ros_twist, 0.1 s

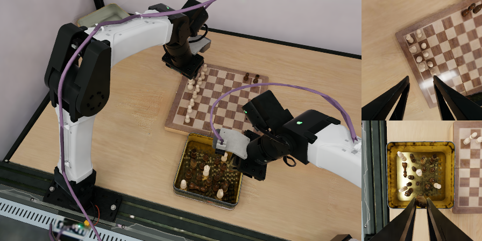R 166 -56 99, -1 39 -92, 100 -1 -1, 17. L 416 130 109, 29 -12 -95, -38 -92 0, 41. Camera -119 6 725, 51 14 -85, 27 -96 0

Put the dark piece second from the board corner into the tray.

right_twist: {linear: {x: 0.002, y: -0.004, z: -0.065}, angular: {x: 0.00, y: 0.00, z: 0.00}}
right_gripper: {position: 0.000}
left_twist: {linear: {x: 0.026, y: -0.003, z: -0.042}, angular: {x: -0.01, y: -0.07, z: -0.02}}
left_gripper: {position: 0.042}
